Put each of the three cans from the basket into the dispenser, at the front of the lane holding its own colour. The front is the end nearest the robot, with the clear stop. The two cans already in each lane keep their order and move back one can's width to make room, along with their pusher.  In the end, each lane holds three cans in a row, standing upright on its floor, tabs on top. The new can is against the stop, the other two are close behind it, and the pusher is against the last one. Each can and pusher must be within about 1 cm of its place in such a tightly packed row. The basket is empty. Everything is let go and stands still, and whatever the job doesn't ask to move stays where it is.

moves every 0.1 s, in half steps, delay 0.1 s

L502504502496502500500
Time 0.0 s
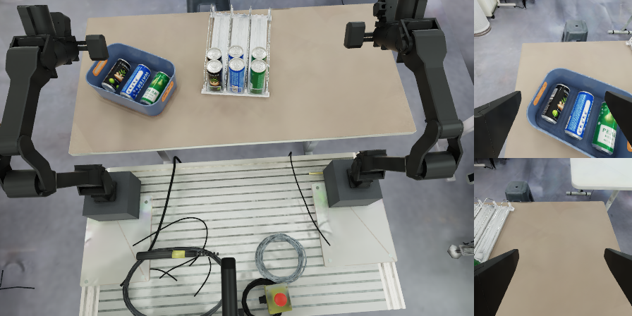C570 R592663412497568573600499506087 L395673402496569572600501505087

L507518510486506503500
L515534521474510505500
L523552527464514508500
L528566530453520510500
L532576530447524511500
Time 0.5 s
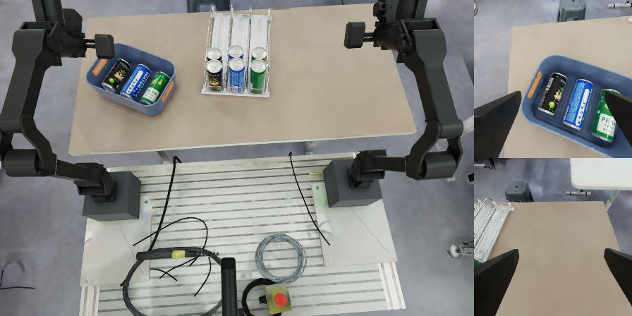C570 R592663412497568573600499506087 L399683405499585553600505494086

L535582524443526509500
L537586516443528509500
L536584510445526509500
L534576504450524507500
L530566498456522506500
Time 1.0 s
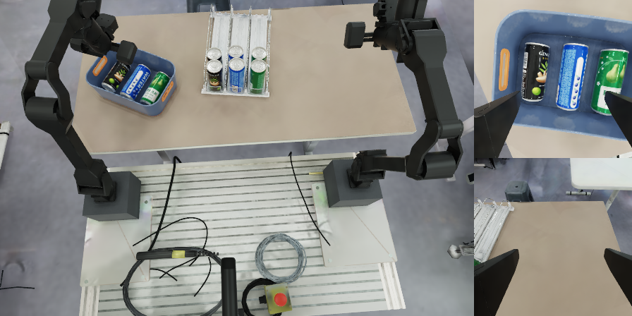C570 R592663412497568573600499506087 L407703406499600508595503469086

L520550495468518504500
L512530497482510503500
L504510498494504502500
hold
hold
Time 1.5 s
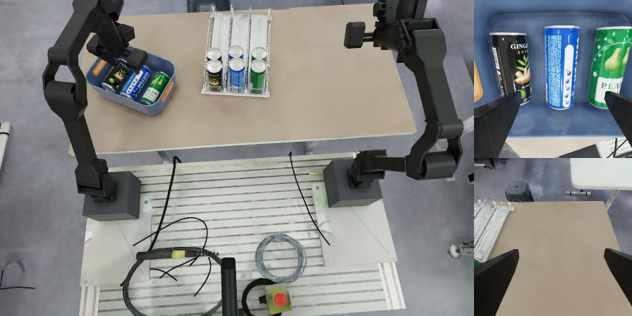C570 R592663412497568573600499506087 L410710404497600492592500461086

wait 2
L502510498498500500490
L504520498498500500489
L504524498500500500488
L502526500500500500493
L500526500
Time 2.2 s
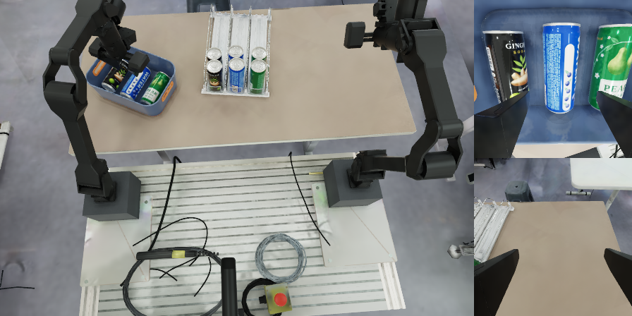C570 R592663412497568573600499506087 L410714404497600492592500461062

L500526500
L500526500
L500526500
L500526500
L500526500
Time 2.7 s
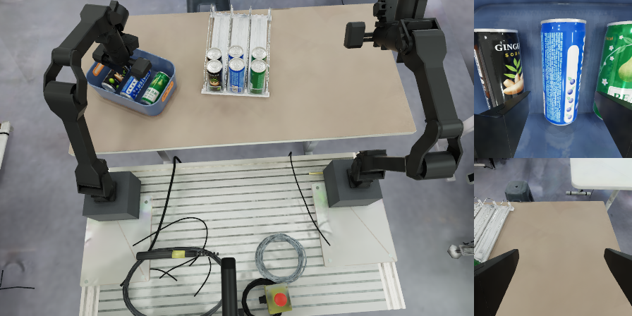C570 R592663412497568573600499506087 L410721403497600492592500461065

L500524500
L502524500
L500526500
L500526500
L500528500
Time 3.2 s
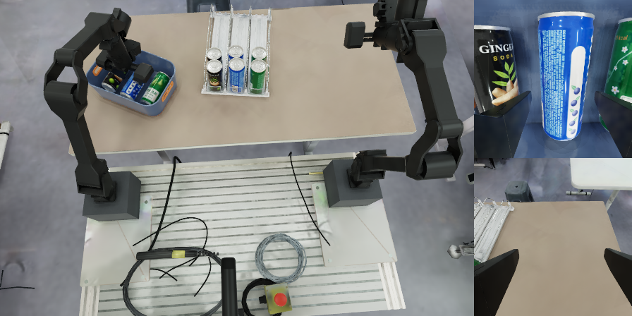C570 R592663412497568573600499506087 L410727403497600492592500461065

L500528500
L500524500
L500518500
L500514500
L500510500
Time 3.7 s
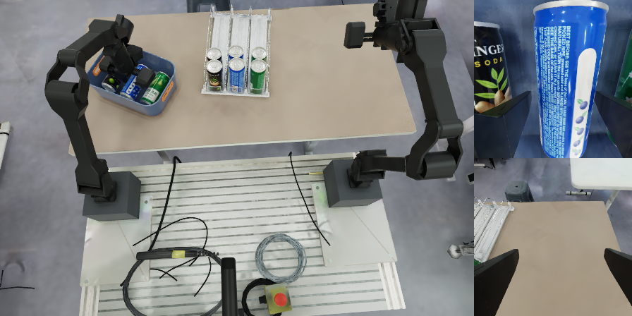C570 R592663412497568573600499506087 L410733403497600492592500461065

L500504500500500500460
L500502500500500500460
L500500500500500500460
L500502500500500500460
L500500500500500500460
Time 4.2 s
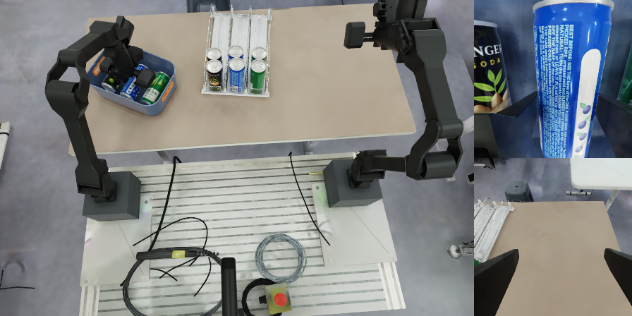C570 R592663412497568573600499506087 L410733403497600492592500461048

L500500500500500500460
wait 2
L500486500
L500472500
L500444502
L500422502
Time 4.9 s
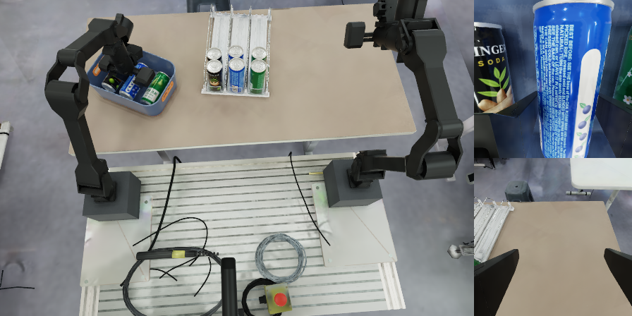C570 R592663412497568573600499506087 L410726403497600492592500461048

L502402504514504493490
L502392504527508483490
L502388506535508480490
L502388504535508480490
L502432502521504487490
